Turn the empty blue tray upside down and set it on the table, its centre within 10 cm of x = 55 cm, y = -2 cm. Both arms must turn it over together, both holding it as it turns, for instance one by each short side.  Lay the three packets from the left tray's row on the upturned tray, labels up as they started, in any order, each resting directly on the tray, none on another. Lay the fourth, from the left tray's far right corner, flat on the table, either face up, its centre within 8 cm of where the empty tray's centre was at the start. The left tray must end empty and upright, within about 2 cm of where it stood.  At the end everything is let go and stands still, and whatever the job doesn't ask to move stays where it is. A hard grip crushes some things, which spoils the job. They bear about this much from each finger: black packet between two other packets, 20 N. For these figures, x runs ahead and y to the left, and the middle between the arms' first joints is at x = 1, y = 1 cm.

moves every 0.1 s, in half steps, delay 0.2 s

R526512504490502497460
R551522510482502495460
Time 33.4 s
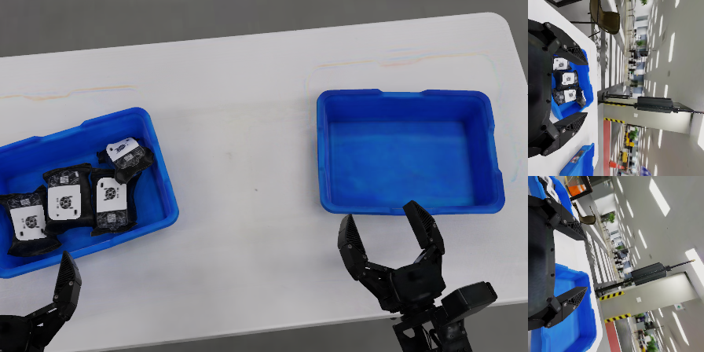C569 R542701326470500595591530529103e569680182 L422697308505513599600495496104e446676164

R585530515473504492460e592482509
R603538516467506489472e613474519
R609540517465504485488
R613542519463506487495
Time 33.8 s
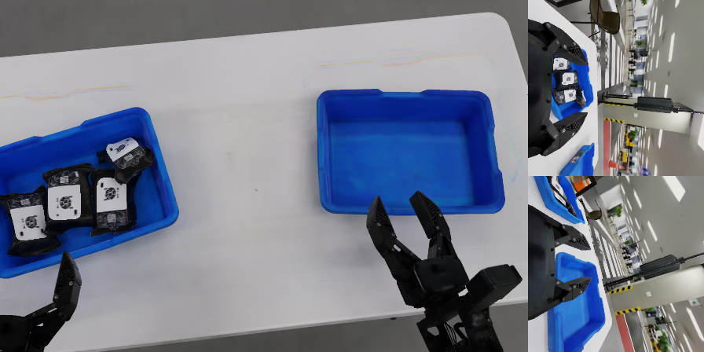C569 R554707328473516595592531521064e579678184 L422697308505513599600495496104e446676164

R616538524465506489500
R616532526469506489500
R614536523473506490500
R610536523475506490500
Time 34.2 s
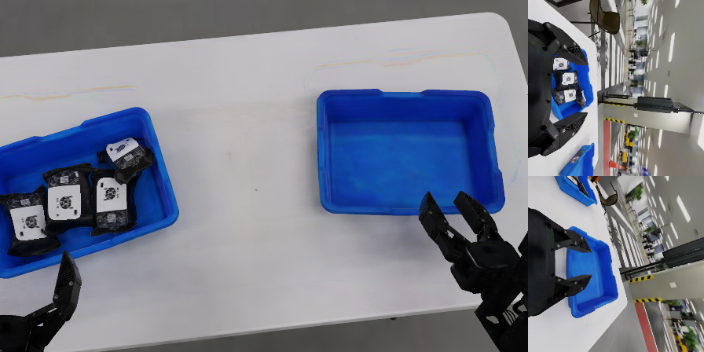C569 R576718331477543587595529511056e595675191 L422697308505513599600495496104e446676164

R605536523479506492500
R599532522481506492500
R581528517484504495500
R565520515488502497500
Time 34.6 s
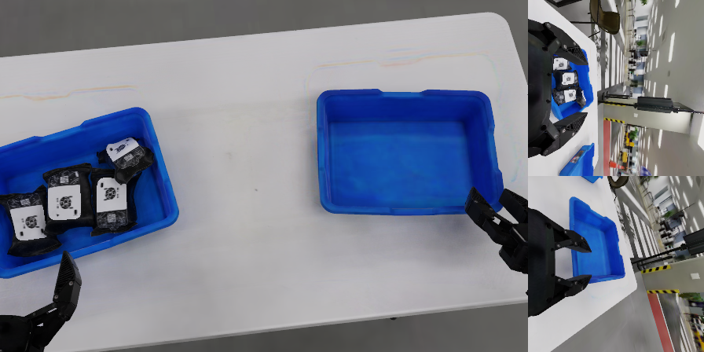C569 R596726335483559579597524502056e604672201 L422697308505513599600495496104e446676164

R536512507492502499500
R514502505
hold
hold
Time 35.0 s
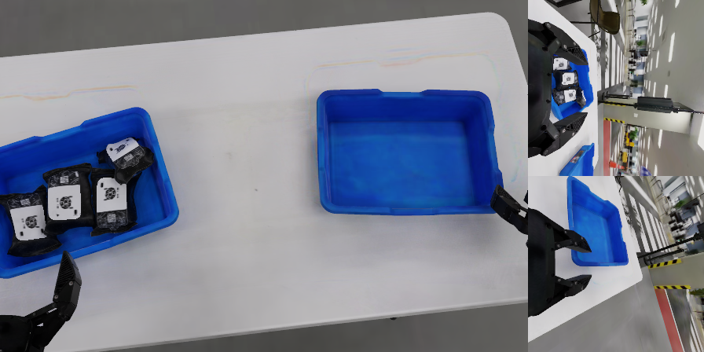C569 R607730337486566574597522499056e609671208 L422697308505513599600495496104e446676164

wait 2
R499510512
R496518524
R491532539 Le457488488
R488538549 Le443484485
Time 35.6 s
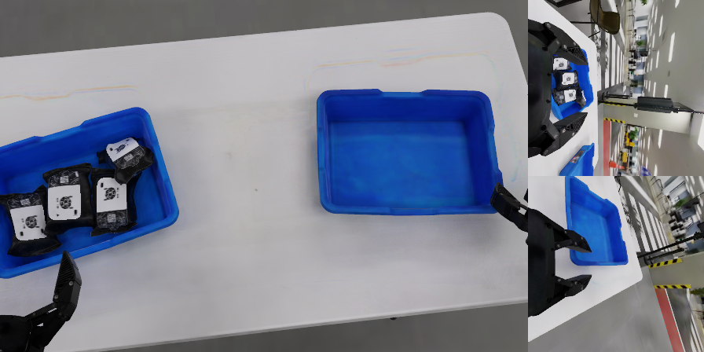C569 R607731338486566574597522499056e609671210 L422697308505513599600495496104e445676164

R486538547 L506504498
R489534541 L504504498
R491524531 Le456486492
R490518521 Le443482491
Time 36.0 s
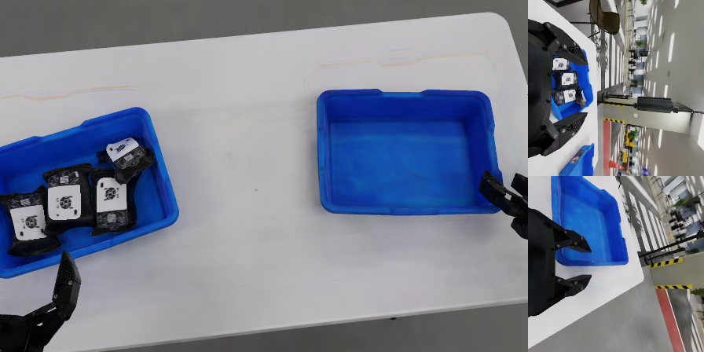C569 R606738347486566574598522499056e607674218 L422696308505513599600495496104e438674162

R493510511502498500460 L506504498
R496506504500498500460 L504504498
R498502500500500500460
R498500500500500500471
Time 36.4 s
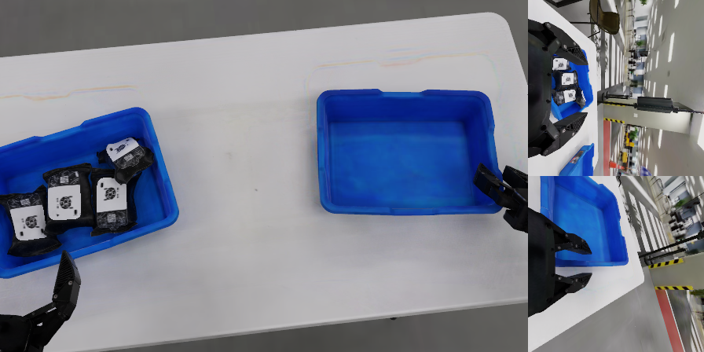C569 R605741351486565574598522499038e606675222 L422696308505513599600495496104e432672161

R498500500500500500483
R498502498500500500486
R498502498500500500486
R498502500500500500486
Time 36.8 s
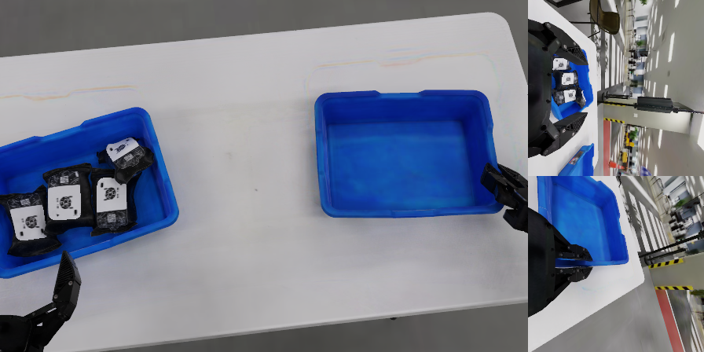C569 R605741351486565574598522499015e606675222 L422697308505513599600495496104e432672161

R493484493 L514502499495504488500
R489464489 L526504498490508477500
R473438488502494500490 L538500497487514467500e452482498
R461420491502492500490 L546498496485516459500e442482501
R436410501504486500490 L553502494481518456500
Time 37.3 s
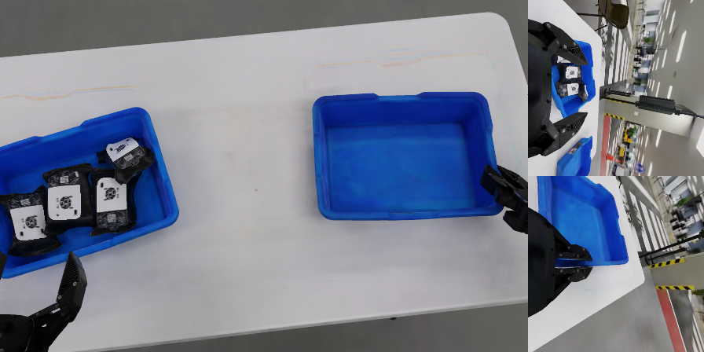C569 R603737349486567573598522499015e607674221 L426698308511517598598482492104e430671161

R415406507506478500490 L553502494482520454500
R399406512504474502490 L552496496482520454500
R392404517504472500490 L550498496482518454500
R384412519506468500490 L548500496482518454500
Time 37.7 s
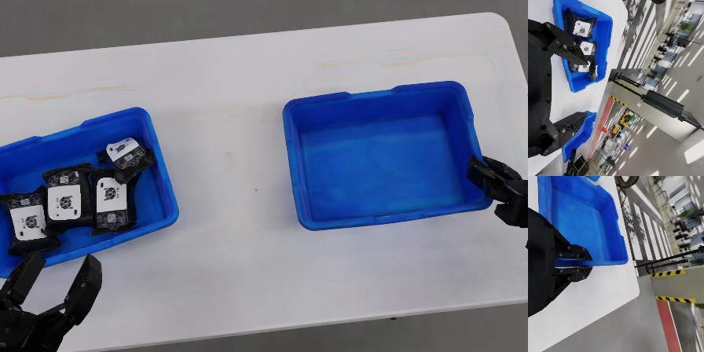C569 R589722347477567571597523510015e609672221 L438699306531523592585449485104e421670163

R376422514506466502490 L548504496482518452500
R369438507504464502490 L548502498482518452500
R363444505504462502490 L550502496482518452500
R363452501504462502490 L552504496482520452500
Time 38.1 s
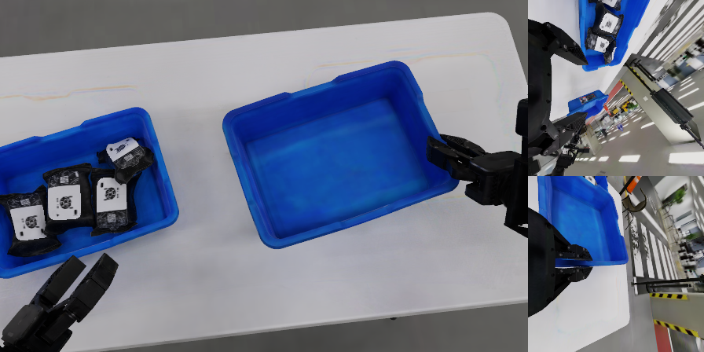C569 R567707350462565565592523531015e611670231 L449699305550521584559421484104e416672169

R367452501504462502490 L554506496480520452500
R388460501504468502490 L552504496480518454500
R411468503504474502490 L552504496481518456500
R452484502502486502490 L542504497485514463500
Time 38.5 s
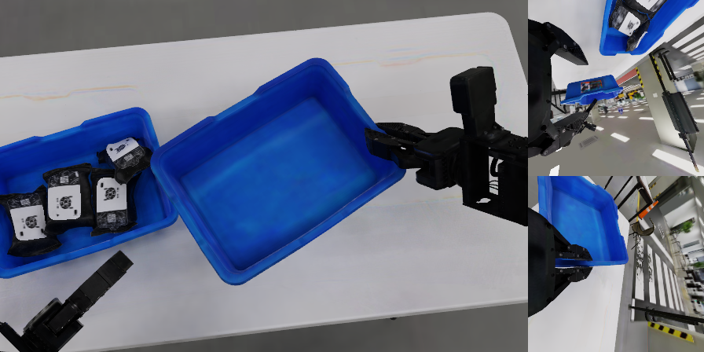C569 R541699349446564554581523553015e609668244 L460699303567511574526404491104e413675177

R480490500 L534502499488512469500
R496496502 L520500498493508483500
R496496502 L506500500
R496496502
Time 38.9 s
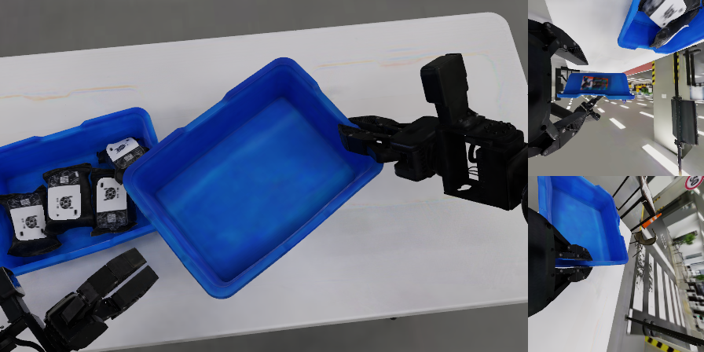C569 R533696349441564550576523560015e607667250 L468700303575501566501400500104e412678184

R496496502
R494494502
R494494502
R496496500
R496498500
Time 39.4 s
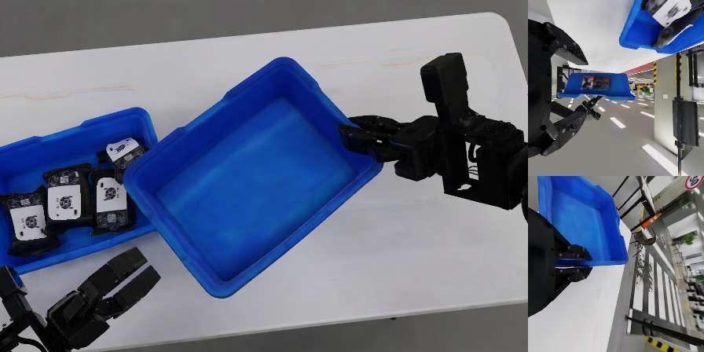C569 R533696350441564550576523560015e607667250 L468700303575500566500400500104e411679185

R496498500
R496498500
R496498500
R496496500
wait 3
L505506512504500500500
L510512525508502501500
L525512538508504499500
L536508545506504498500
L547502544
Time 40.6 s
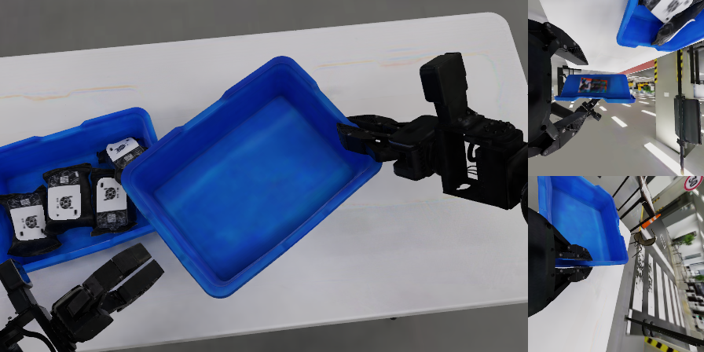C569 R532696350441563550576524560015e607667250 L469702306576498565501400497104e412681188

L549498544
L539496535
L530496527
Re508490501 L515500515500498500460
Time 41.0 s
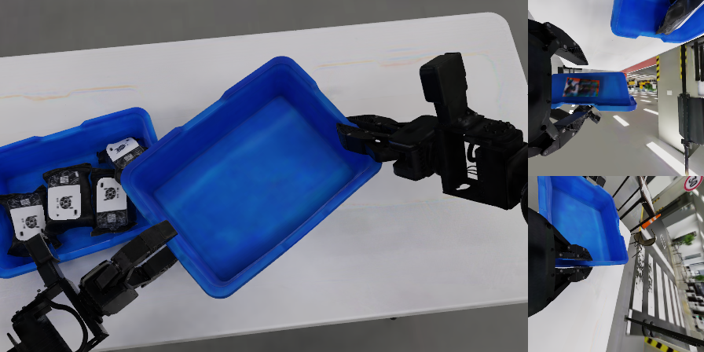C569 R532696349441563550576524561015e607667250 L478702314577497563500400495104e416685197

Re508490501 L505500506500498500460
R504504502 L500502502500498500460
R502506500 L500502500500500500460
R502504500 L500500500500500500460
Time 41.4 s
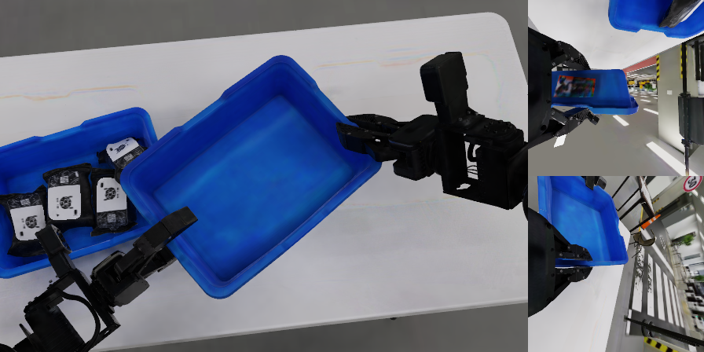C569 R532695349440563550576524561015e608666250 L481702316577497564500400495081e418686199

R502504500 L500500500500500500460
R502504500 L500500500500500500460
R504504498500500500506 L500498500504500504490
R504504496504500502500 L500496500507500507490
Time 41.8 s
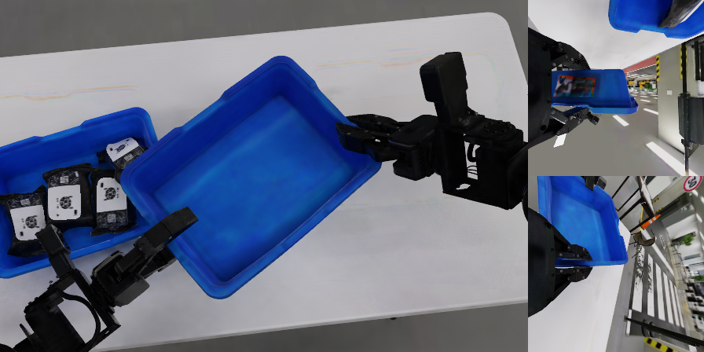C569 R532695349440563550576524561015e608666250 L481702316577497564500400495080e418686199

R505504492507498507500 L498490498519498516490
R507506487509496509500 L498486496526498522490
R508510481513494511500 L498480494534500529490
R508514479517492511500 L497474494539500533490
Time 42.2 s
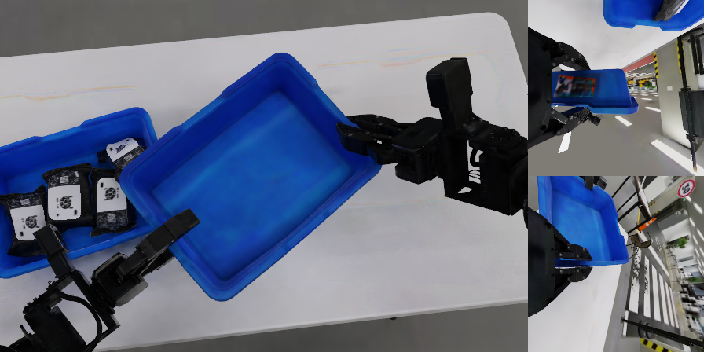C569 R532695349437558552574524563016e610666246 L481701316577497564507401486080e417686198

R506518478517492511500 L497472492543500536490
R504518480517492511500 L499472490543498536490
R503518486517494513500 L501472490543498536490
R501520488517494513500 L501474490543500536490
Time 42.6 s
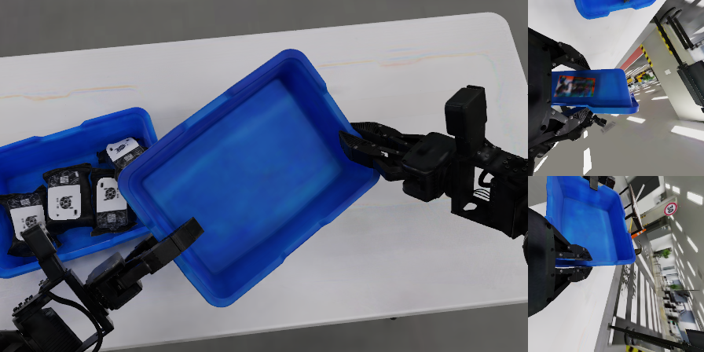C569 R532695346429544555568521570015e613667236 L480697315578498563530414460080e415684194

R497520490519494512500 L499474490543500536490
R497520494519496510500 L501474490541500533490
R494518498519496510500 L501474488541500533490
R492516499519496512500 L501472488543500536490
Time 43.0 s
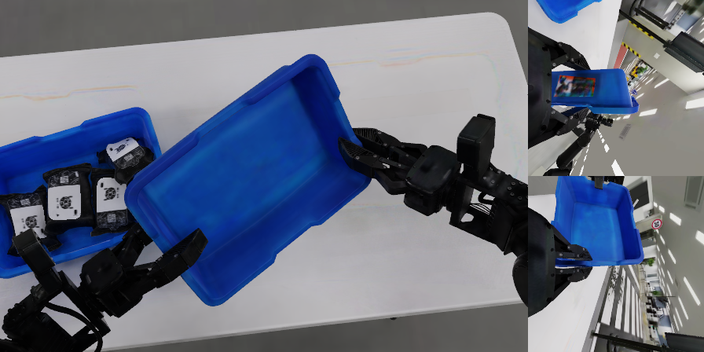C569 R532696345423529557563516576015e611670229 L480692313578499563550440437080e413682190

R490516501519496510500 L501472488543500536490
R490514505519496510500 L501472488543500534490
R485508509521498510500 L501472488543498534490
R485506513521500510500 L501472488543498534490
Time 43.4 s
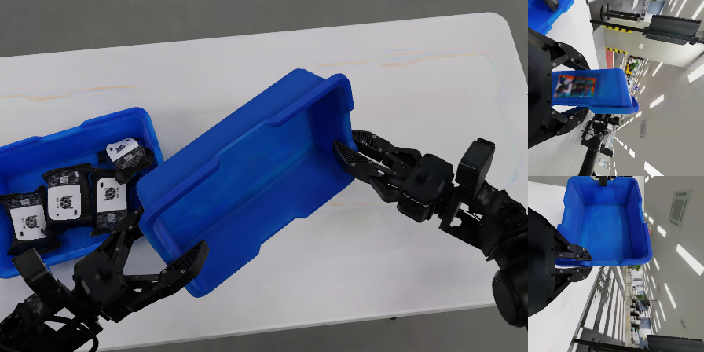C569 R529696345419513557559508581015e605676227 L480688311578500563561476424080e410679188

R483502513521500510500 L503470488543500534490
R483498515521500508500 L503470488543500534490
R481494516521500508500 L503470488543500534490
R481492516523502510500 L503472488543500534490
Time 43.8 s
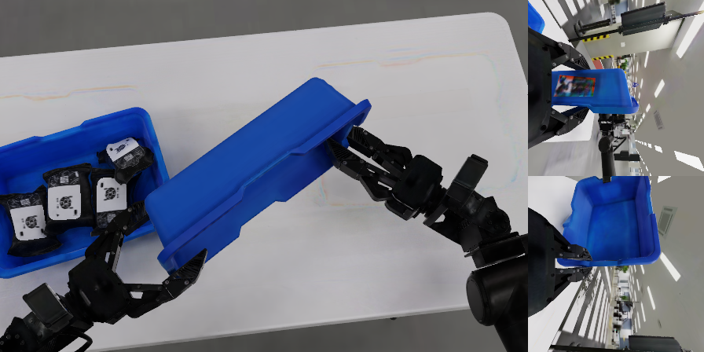C569 R526695346418497557557498582015e596681229 L480683309577501564563516424080e409678186

R478488518523502510500 L501472488545502536490
R478486518521504510500 L501472486545502536490
R478478518521504510500 L501472488543500536490e498498494
R480476518521504510500 L501474488543500534490e500498494
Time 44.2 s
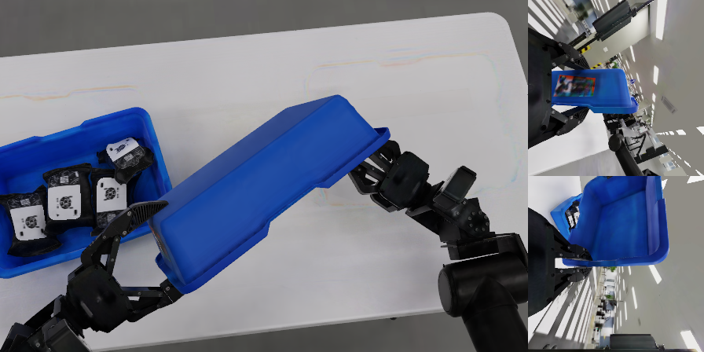C569 R522692349419481556559487580015e586686235 L480679307577501564554553435080e407676186

R480468518521506510500 L499474488543500534490
R480468518521506510500 L499474488543500534490
R483464517521506512500 L499474488543500536490
R483462517521508512500 L499474488543500536490
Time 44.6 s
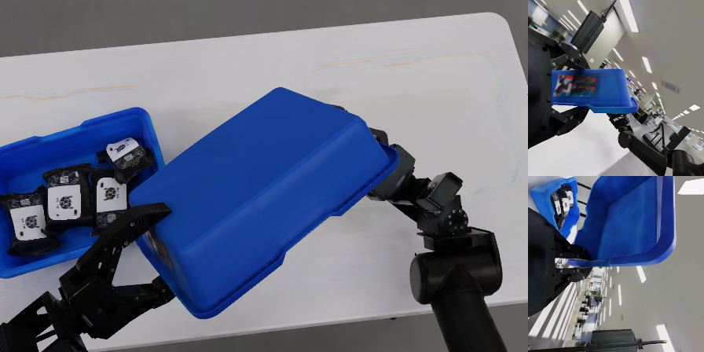C569 R518685352423466554562479575015e576687242 L480674305577500564537582456080e406675185

R487466513517508511500e476488544 L499478490538500531490
R491470511513506509500e489486539 L501482492532500525490
R493482509508502505500 L500486494521500516490
R495488508504502504500 L500490494513500511490
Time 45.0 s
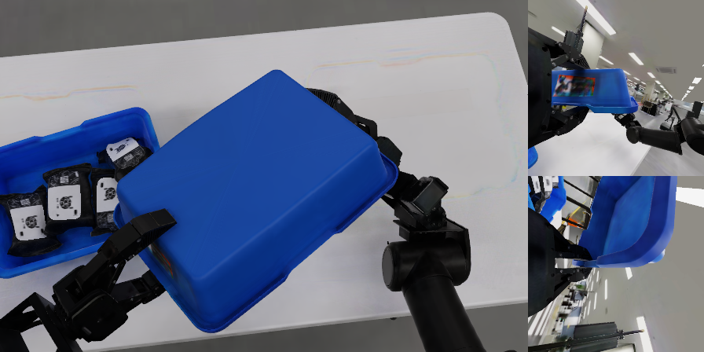C569 R515677353429452552568474568015e568686249 L480670303577500564515597482080e405675185

R500496506 L500494496507500507490
R502500504 L500496496
R502502504 L500498496
R504502504
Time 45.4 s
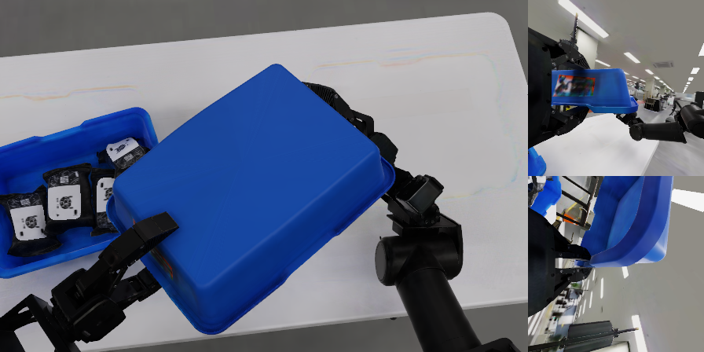C569 R514675354431449551569473567015e567685252 L480669303576500565509599489080e405674184

R504502504
R504502504 L502496498
R504502504 L502496498
R504502504
R504502504
R504502504
R504502504
R504502504
R504502504
R504500504500500500537
R504500504500500500537
R500500502500500500529
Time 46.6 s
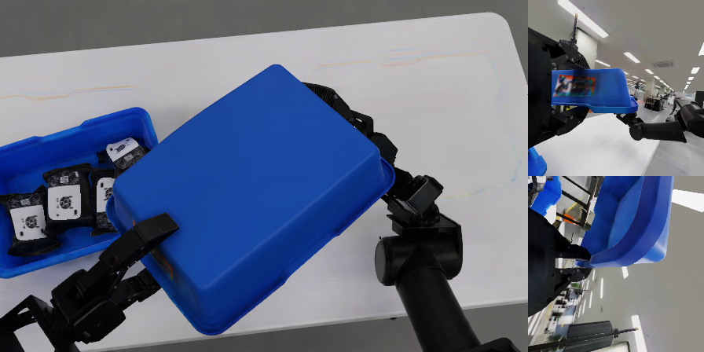C569 R514675354431448551569473567018e567685253 L480669302576500565508599490080e405674184

R496502498500500498512
R502520502495502494500e525500492
R506536504489504489500
R508566503482504480500
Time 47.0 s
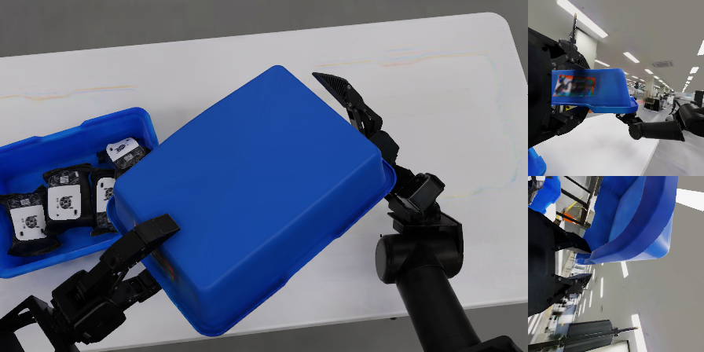C569 R515674355432449552570473566050e568685253 L480669302577500564508599490080e405674184

R508578503478506478500
R524578502478506478500
R532570499480506478500e557494467
R567550491487504485500e556490475
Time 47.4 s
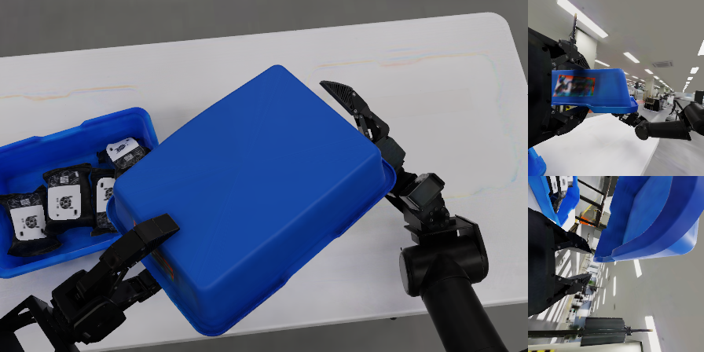C569 R518687358429465561570473566051e576685248 L480668302576500564508599490080e405674184

R588534481493500493500
R608526479490500501500
R614526475484500503500
R609530463469502510500 L513522513498490504490
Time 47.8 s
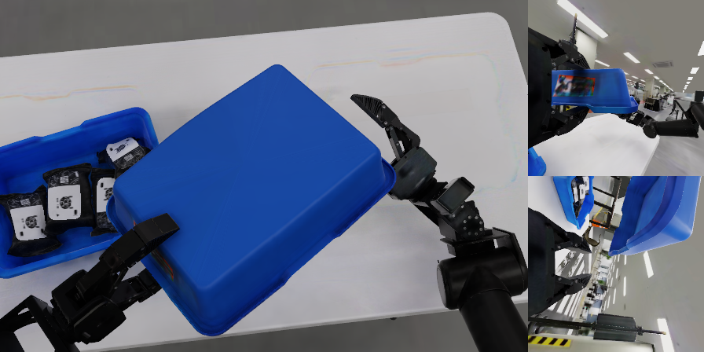C569 R533694357428475565570474567051e587683242 L480668302576500564508599490080e406675184

R602530454456502519500 L526542524496480506490
R593534445452500520500 L549568534491470509490
R591532445450500520500 L563584543489462513490
R591532445450500522500 L570590546487458513490
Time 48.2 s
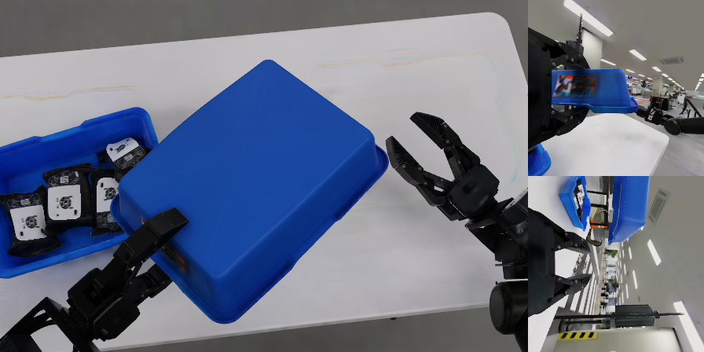C569 R557699351432484572573499568051e601678232 L483675307568504573505599489080e414678182

R591530445450500522500 L575588544487458511490
R572528454461500515500 L569594540487462509490e607520511
R553520464471498510500e530462474 L563598535489466509490e582514525
R524514478483498507500e511486485 L554600526491472511490
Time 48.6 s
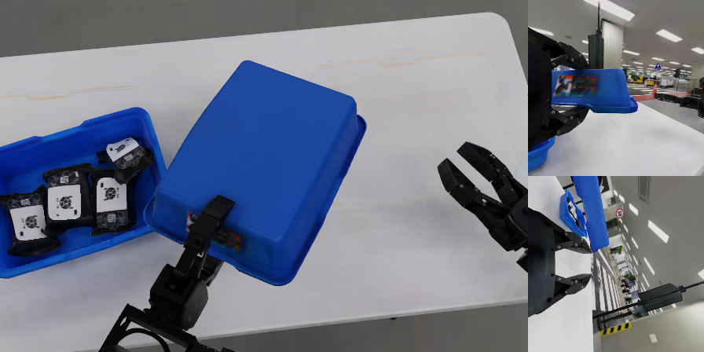C569 R576705342435499576571534562051e614667221 L493693318541517590500598482080e441685179

R509504493 L551600520491478507490
R496502496 L537600517493480507490e518520556
R496502496 L533592517495482510490e498524574
R496502496 L529566510497492508490
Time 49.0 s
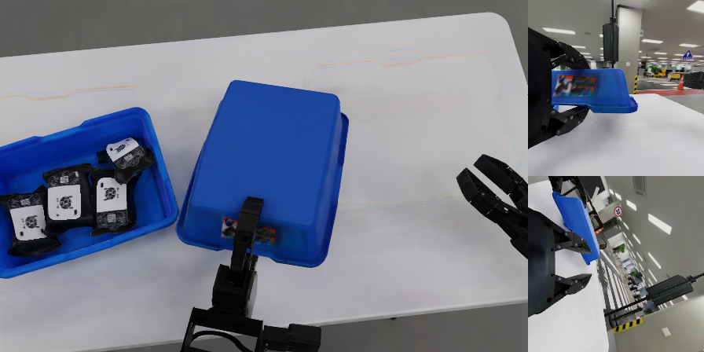C569 R582707339435504576570542558051e618663218 L501714324519525595499597475080e454688185

R496502496 L524546506498498504490
R496502496 L510528503
R498502498 L508516501e480508526
L507514507490502503514e473510538
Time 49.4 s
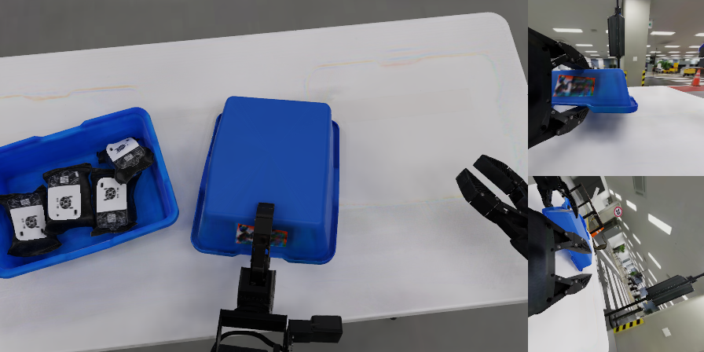C569 R581707339435504576570542558051e618663218 L504726326511527596498596473080e455691195

L509516515479504506513
L506520521473502506523
L506510527475500506516
L503510512478500504510e479506555
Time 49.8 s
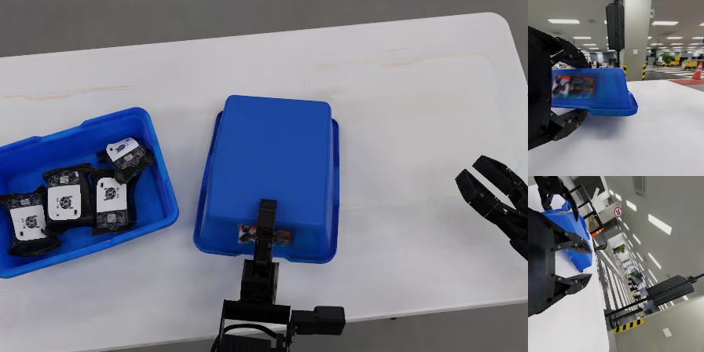C569 R581707339434504575569542558051e618663218 L505730328511537592496593463090e452692201

L500512494480502502500e466506549
L502508478488504503500
L502500470
L497522464
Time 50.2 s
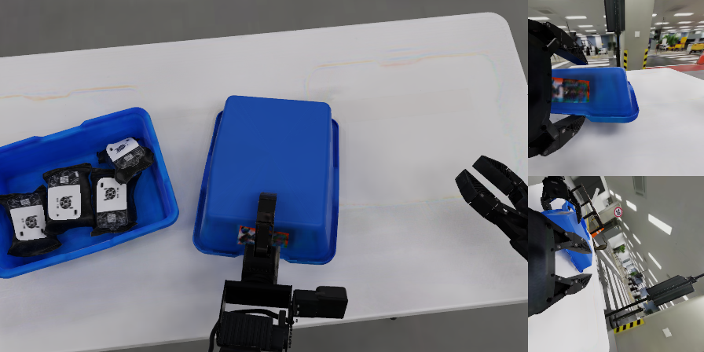C569 R581707339434504575569542558051e618663218 L505732329510551585495586449104e449693209

L497540462502500502500e472500496
L497554462e472500500
L501558466504504504500
L499548468
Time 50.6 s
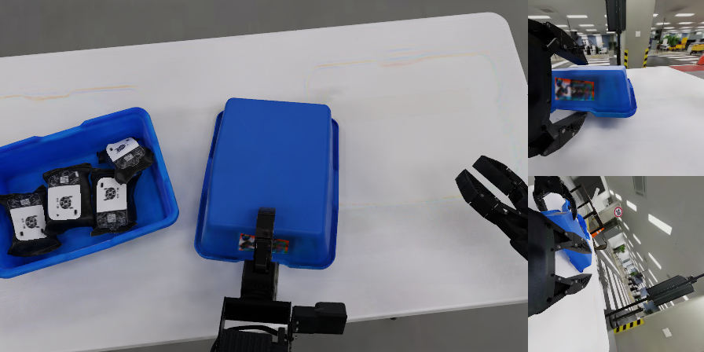C569 R581707339434504575569542558051e618663218 L504736323510551586496586450104e446693206

L495546463
L496524455e479498486
L495514443e471496482
L499494444
